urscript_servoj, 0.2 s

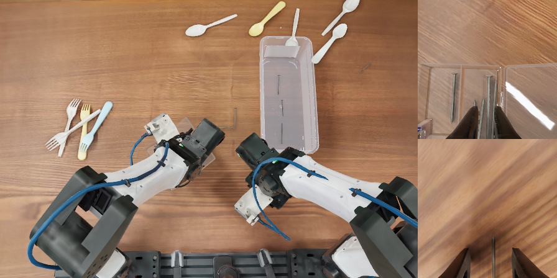R joints 40 92 40 -37 0 -98, 177 -107 13, 0 1 -100, 69 73 1, 32. L joints -41 98 46 -26 -31 -70, 285 128 38, 46 29 -84, 56 -83 2, 12. Camera 33 31 901, 30 0 -95, -2 -100 -1
servoj([0.7025, 1.6023, 0.6908, -0.6502, 0.0057, -1.7023]) # right
rq_move(170) # right
servoj([-0.7087, 1.7153, 0.7987, -0.4473, -0.5450, -1.2240]) # left
rq_move(223) # left

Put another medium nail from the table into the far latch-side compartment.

servoj([0.7024, 1.6275, 0.6940, -0.6485, 0.0107, -1.7030]) # right
servoj([-0.7097, 1.6934, 0.8076, -0.5103, -0.5363, -1.2174]) # left
rq_move(211) # left
